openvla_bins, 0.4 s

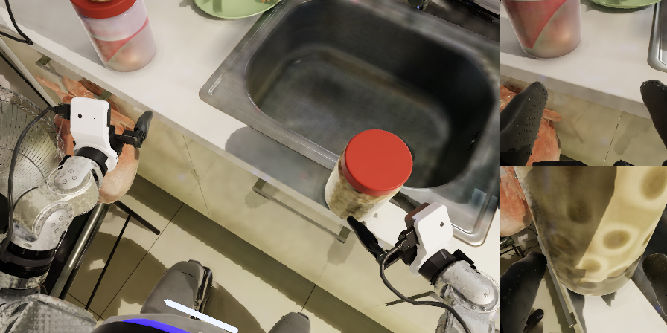R 195 65 593, -50 -60 62, 85 -47 23, 71. L -213 -91 639, 17 -73 66, 98 17 -7, 72. Camera 618, 0 -41 -91

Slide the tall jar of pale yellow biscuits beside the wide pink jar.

77 98 141 128 128 128 234 128 128 129 128 128 128 235
